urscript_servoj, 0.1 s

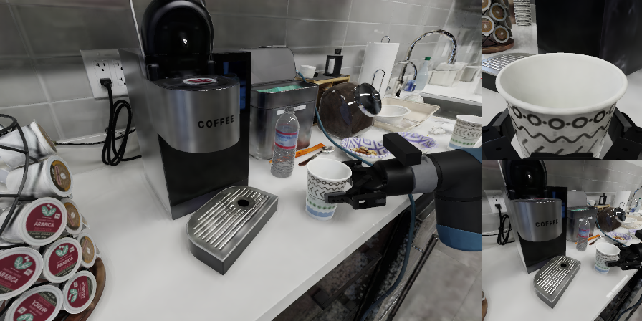R joints -190 -49 127 -233 -32 -22, 571 248 71, 62 75 -23, 77 -64 0, 76. Camera 333 630 357, 72 -50 -48, -56 -83 1
servoj([-3.3143, -0.8490, 2.2196, -4.0686, -0.5625, -0.3840])
rq_move(27)

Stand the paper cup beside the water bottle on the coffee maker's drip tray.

servoj([-3.3109, -0.9162, 2.2276, -4.0100, -0.5650, -0.3798])
